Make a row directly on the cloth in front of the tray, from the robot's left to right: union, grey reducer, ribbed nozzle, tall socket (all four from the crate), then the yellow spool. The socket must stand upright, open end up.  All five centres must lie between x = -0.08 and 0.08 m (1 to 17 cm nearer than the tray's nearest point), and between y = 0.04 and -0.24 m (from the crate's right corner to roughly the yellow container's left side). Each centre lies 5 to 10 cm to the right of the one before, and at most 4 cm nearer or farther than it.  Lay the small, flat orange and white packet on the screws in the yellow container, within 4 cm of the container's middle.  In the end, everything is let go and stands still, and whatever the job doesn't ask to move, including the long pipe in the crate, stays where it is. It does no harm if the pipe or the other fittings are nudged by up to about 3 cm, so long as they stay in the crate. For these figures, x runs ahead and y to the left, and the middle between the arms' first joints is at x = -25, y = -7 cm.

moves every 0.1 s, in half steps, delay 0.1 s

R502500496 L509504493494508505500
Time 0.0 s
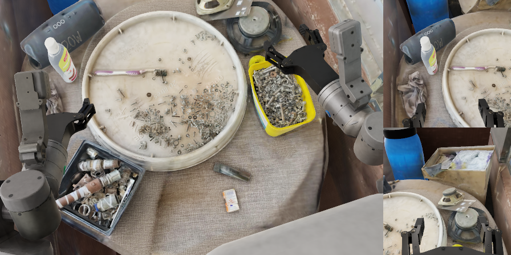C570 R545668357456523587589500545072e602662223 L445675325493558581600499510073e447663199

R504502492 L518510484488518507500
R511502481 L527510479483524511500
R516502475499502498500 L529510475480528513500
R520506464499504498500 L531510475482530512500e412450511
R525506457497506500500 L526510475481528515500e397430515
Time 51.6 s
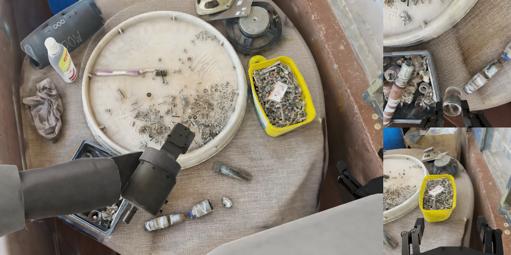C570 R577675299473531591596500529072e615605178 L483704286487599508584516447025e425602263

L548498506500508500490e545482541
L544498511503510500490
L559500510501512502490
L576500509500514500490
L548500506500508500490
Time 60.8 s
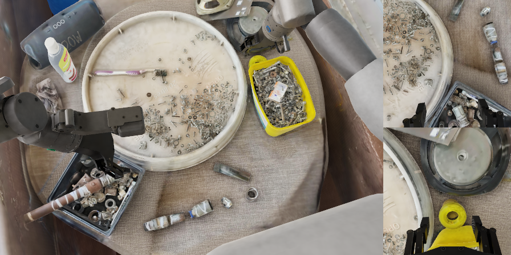C570 R542713375493598521597502523059e590644295 L472692307547588506514500401072e409592241

R514506499489494493500
R509508495485494494500
R514508499485494491500
R515502506494496492500
R511498507
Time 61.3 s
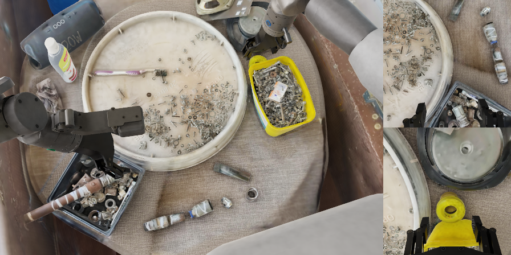C570 R544715374496600508596501527059e590633303 L472692307547588506514500401072e409592241

hold
hold
hold
R499512496
R497524492497500500500
R496538488
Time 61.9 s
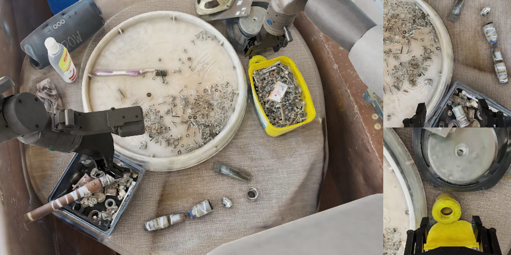C570 R544716374497600508596500528059e589632304 L472692307547588506514500401072e409592241

R497540490e488490507
R499538493e489488509
R508530501
R503522500
R497516500
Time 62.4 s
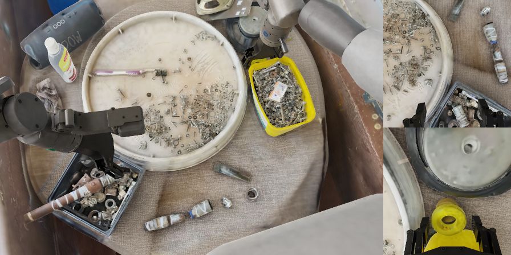C570 R544725372498600507596500528059e587631305 L472692307547588506514500401072e409592241

R498510501
R497504500
R497502500500500500460e498488507
R497502500500500500460e498488507
R505500503500500497460
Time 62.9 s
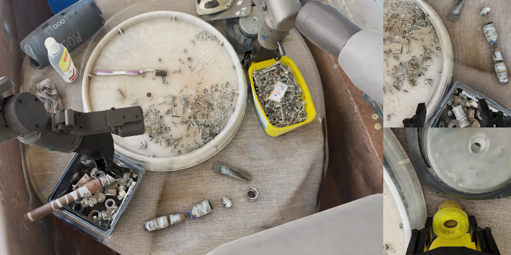C570 R544727372498600507596500528047e586631306 L472692307547588506514500401072e409592241

R501500502500500500460
R500500500500500500460
R497490500
R500482503
R498466507
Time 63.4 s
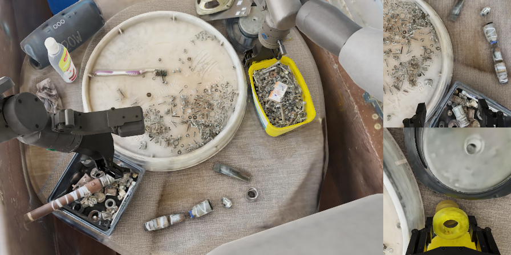C570 R544725372498600507596500528047e587629306 L472692307547588506514500401072e409592241

R496452508
R494436512
R494426515e521460517
R489424499500492500490e531456516
R495428484502482496490
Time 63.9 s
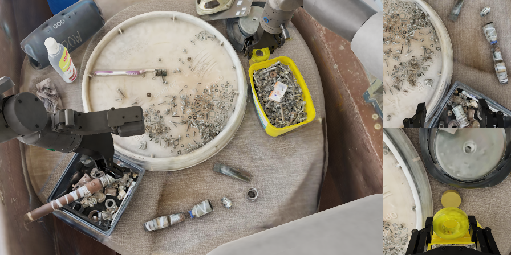C570 R542712373497600505596501528047e591625308 L472692307547588506514500401072e409592241

R485460456499470496490
R481486441498464494490
R480504429496460495490e522474505
R481508428496460495490e519456511
R493506434497462492490
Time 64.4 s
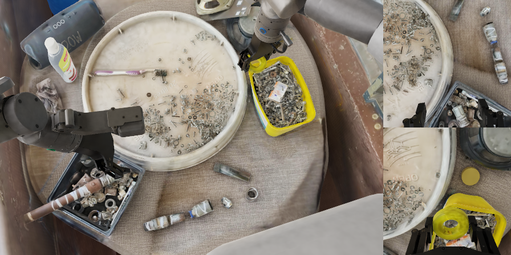C570 R538705360499600503584499554047e598619309 L472692307547588506514500401072e409592241

R491506433497462492490
R495510430497460492490
R500510429497460492490
R505510429495462494490
R508510430495462494490
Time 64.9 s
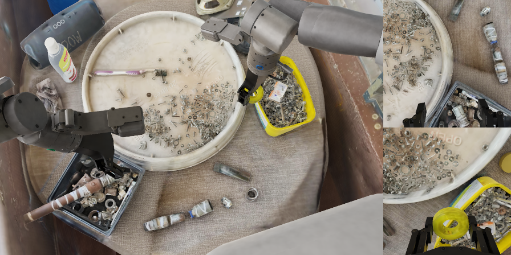C570 R536708342503600501561497579047e600611311 L472692307547588506514500401072e409592241

R514510430495462494490
R518512429495460494490
R522512431496462495490
R525512429495462494490
R527512428495462494490e497468505
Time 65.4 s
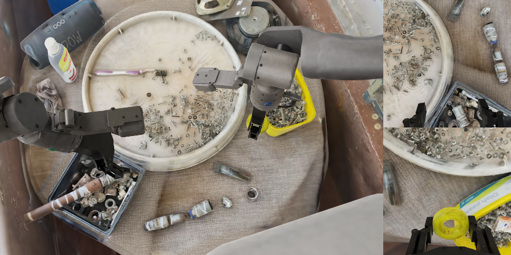C570 R539710325508600500529498596047e602606312 L472692307547588506514500401072e409592241

R527512430495462494490e488464507
R526516433498472494490
R526524433499482496490
R523524439496488498490
R520534451496496498490e484494505
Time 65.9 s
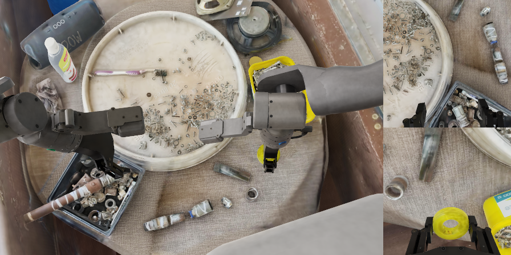C570 R545715307512599500504500600047e601603312 L472692307547588506514500401072e409592241

R515540468e473492508
R517536476
R514530479
R509526480
R508516488e485496504
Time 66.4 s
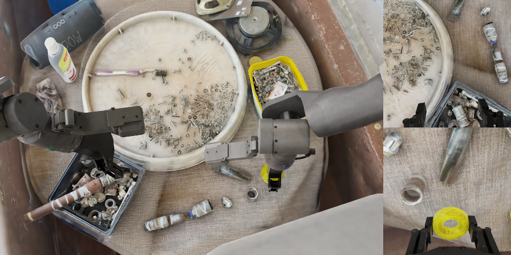C570 R547722301512599500504500600047e598604313 L472692307547588506514500401072e409592241

R506516495e482492504
R505516503
R504516502
R504516499
R504518499
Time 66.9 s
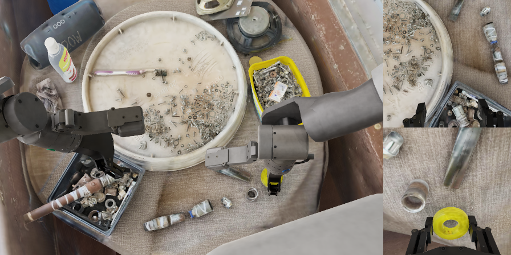C570 R547726300512599500504500600047e596605313 L472692307547588506514500401072e409592241

R506514498
R506510498
R504508499
R503506500
R503504500
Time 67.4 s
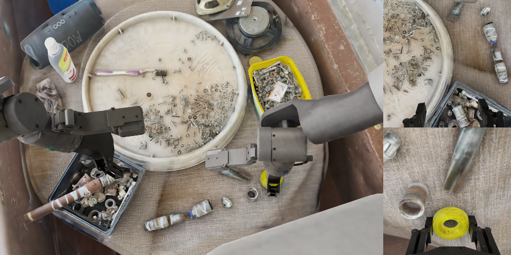C570 R547728300512599499504500600047e595606313 L472692307547588506514500401072e409592241

R503502500
R504502499
R504502499
hold
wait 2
R500500500500500500514
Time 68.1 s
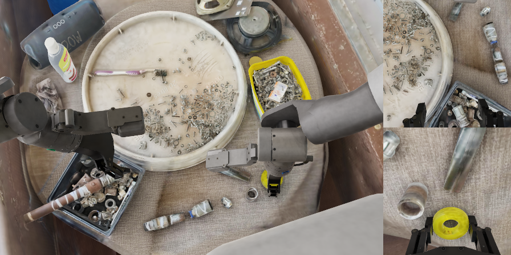C570 R548729300512599499504500600047e595606313 L472692307547588506514500401072e409592241

R500500500500500500511
R500498500500500500510
R500496500
R500484500
R500474500
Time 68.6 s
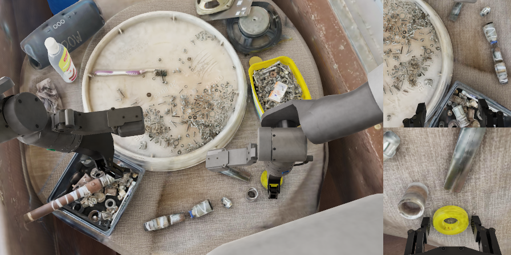C570 R548728300512599499504500600057e595605313 L472692307547588506514500401072e409592241

R497454502501498502515
R495436504501498502515
R484418512501500502510
R473408521
R462414530
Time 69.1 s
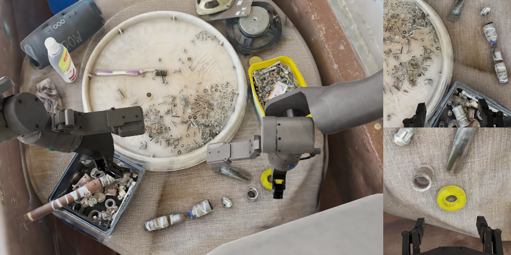C570 R547714300513599498504501600071e598597313 L472692307547588506514500401072e409592241

R458426531e467428503
R466448525e458432502
R480464526
R494484512
R498494504
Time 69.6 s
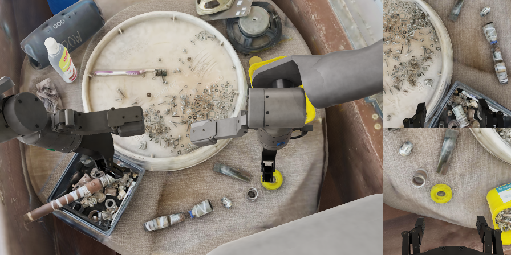C570 R540700305512599499504500600071e593584313 L472692307547588506514500401072e409592241

Re493492501
hold
hold
hold
hold
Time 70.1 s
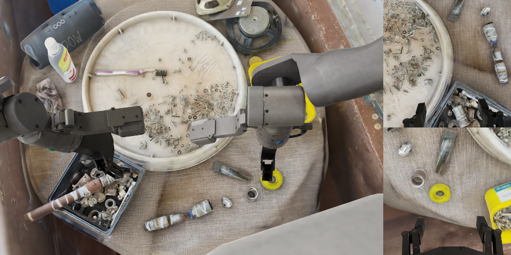C570 R540700305512599499503500600071e593583313 L472692307547588506514500401072e409592241

hold
hold
hold
hold
hold
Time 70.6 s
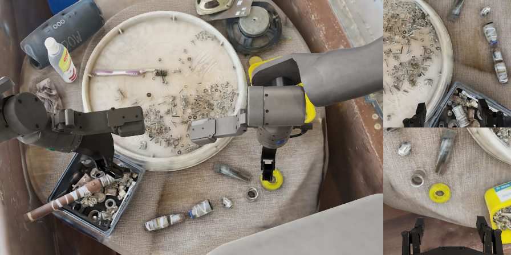C570 R540700305512599499504500600071e593583313 L472692307547588506514500401072e409592241

hold
hold
hold
hold
hold
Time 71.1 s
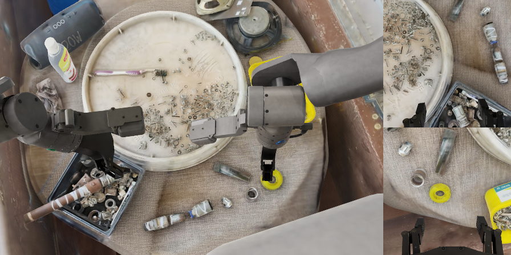C570 R540700305512599499503500600071e593583313 L472692307547588506514500401072e409592241

done
